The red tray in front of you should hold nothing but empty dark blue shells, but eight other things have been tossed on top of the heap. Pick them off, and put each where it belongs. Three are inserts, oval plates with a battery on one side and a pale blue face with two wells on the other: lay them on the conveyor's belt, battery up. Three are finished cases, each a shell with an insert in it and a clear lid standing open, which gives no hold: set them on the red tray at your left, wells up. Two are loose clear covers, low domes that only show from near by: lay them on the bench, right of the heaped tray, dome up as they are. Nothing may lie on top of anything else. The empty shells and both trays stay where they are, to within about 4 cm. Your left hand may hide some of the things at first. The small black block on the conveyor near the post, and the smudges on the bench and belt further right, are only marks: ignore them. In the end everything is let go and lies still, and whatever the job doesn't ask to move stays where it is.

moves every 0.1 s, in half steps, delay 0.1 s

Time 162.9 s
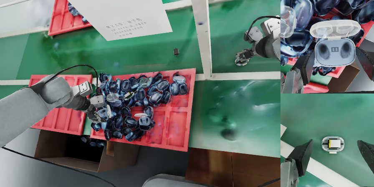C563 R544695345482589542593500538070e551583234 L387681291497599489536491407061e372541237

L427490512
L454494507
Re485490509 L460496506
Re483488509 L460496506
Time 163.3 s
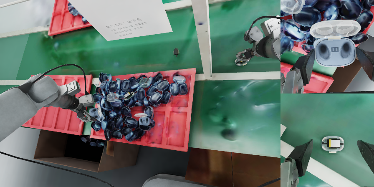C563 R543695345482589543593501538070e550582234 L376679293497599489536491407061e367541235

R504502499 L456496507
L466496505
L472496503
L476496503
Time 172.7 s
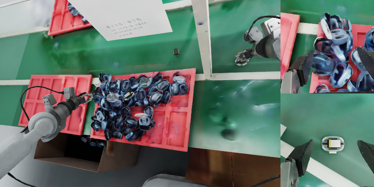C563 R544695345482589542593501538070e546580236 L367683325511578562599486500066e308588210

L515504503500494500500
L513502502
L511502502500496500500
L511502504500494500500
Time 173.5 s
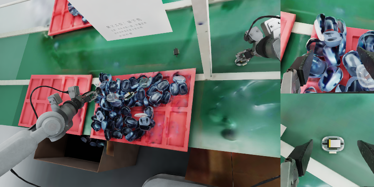C563 R544695345482589542593501538070e546580236 L371684326508577563599485506066e311585217

hold
L501508506500498500490
L502516512500498500490
L501532526502500500493
L503544536
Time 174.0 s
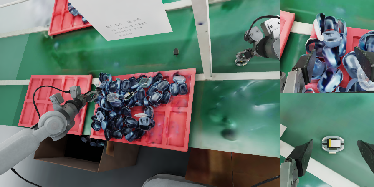C563 R544695345482589542593501538070e546580236 L372686328508577564598484507058e313584220

L499550535500498500500
L501544535
L501536528
L500526522
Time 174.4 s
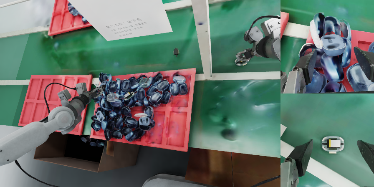C563 R544695345482589542593501538070e546580236 L372695335508576564598483507057e318584230

L501516514
L500508510
L501504506500500500470
L501500504500500500470
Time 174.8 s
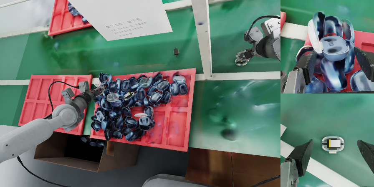C563 R544695345482589542593501538070e546580236 L372698337508576564598484507053e320585234

L500500502500500500480
L498504498500500500487
L498504498500500500488
L498504498498500500488
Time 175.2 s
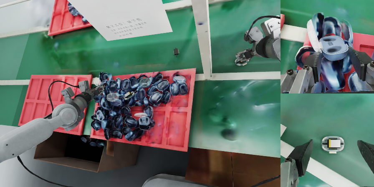C563 R544695345482589542593501538070e546580236 L373697338508576565598483507041e320584234

L495500497
L495494495
L492480489
L491468485
L485450485
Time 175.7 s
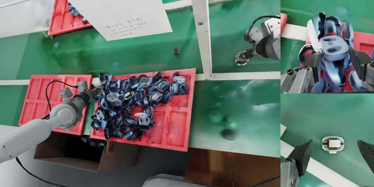C563 R544695345482589542593501538070e546580236 L372695336508577564598484507041e318584231

L480440483
L476434491
L474434493
L479452496
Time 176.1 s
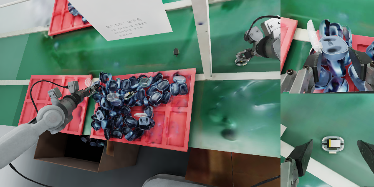C563 R544695345482589542593501538070e546580236 L368684333508577563598484507041e313584221

L487468498
L495488497
L498496500
hold
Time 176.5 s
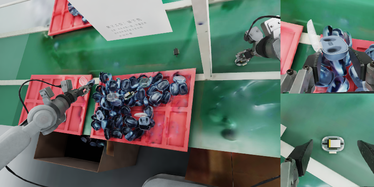C563 R544695345482589542593501538070e546580236 L366678333508576564598483507041e311585215

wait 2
L490500500502500500490
L484498501504502501490
L468498504508504500490
L454496505513506502490
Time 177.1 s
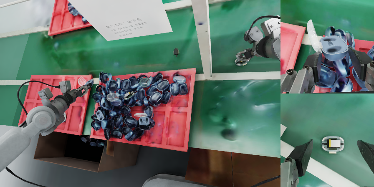C563 R544695345482589542593501538070e546580236 L363678333509575566599484505041e309587212

L438504506515508503490
L436508508519510502490
L433522509519508502490
L429532504517508505490
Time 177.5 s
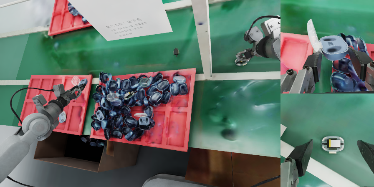C563 R544695345482589542593501538070e546580236 L353678335513566574599486495041e305595202

L429542502516508507490
L429546502516508507490
L431546503517508505490
L433550503517508505490
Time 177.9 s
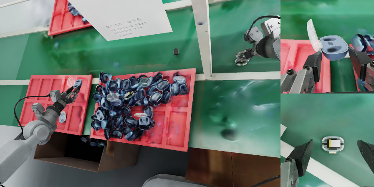C563 R544695345482589542593501538070e546580236 L340684336517555582599491486040e305594202

L441554501515508505490
L449552502515506505490
L465536501509504502490
L479534498504502501490
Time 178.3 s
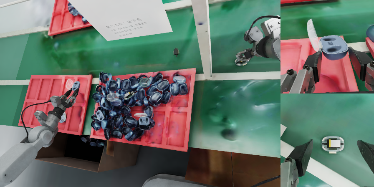C563 R544695345482589542593501538070e546580236 L331694337520545587598496479040e304603202

L486528503507504503490
L490532502506504501490
L490522502
L493516504504500501490
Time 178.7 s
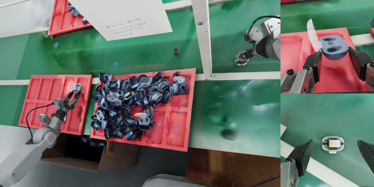C563 R544695345482589542593501538070e546580236 L328700336522542588597498476040e303610201

L496512503
L498514500
L498512502
L498510502
